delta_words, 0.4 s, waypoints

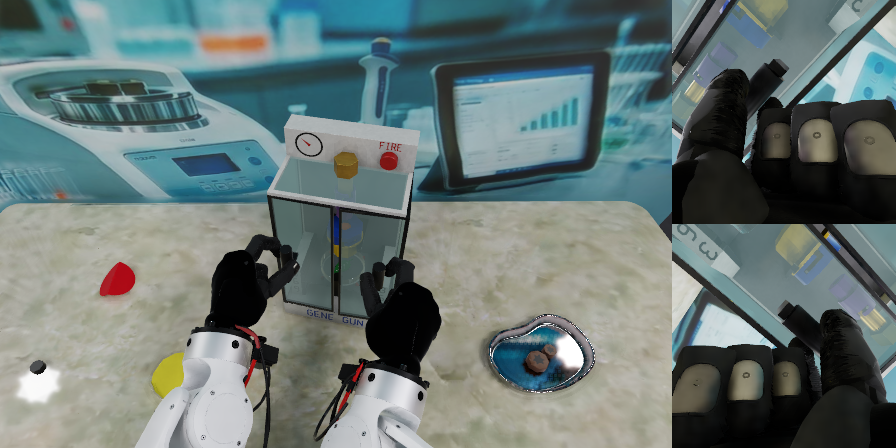R 65 495 382, -45 1 89, -89 0 -45, 15, tips -31 -112 210, -31 -149 208, -15 -109 143, -2 -110 132, 8 -111 124. L -77 497 415, 78 1 62, -62 -1 78, 15, tips -20 115 207, -22 151 206, -10 112 139, 3 112 130, 13 114 120. Camera 715, 0 72 70, 100 0 0

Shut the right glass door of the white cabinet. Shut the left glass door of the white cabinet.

R left 8 down 1 away 4 tipaway 1 cw 1 open 23t499501500i499498501 L right 6 tipaway 1 ccw 2 tipright 1 open 24t496497501i497503501l500500500
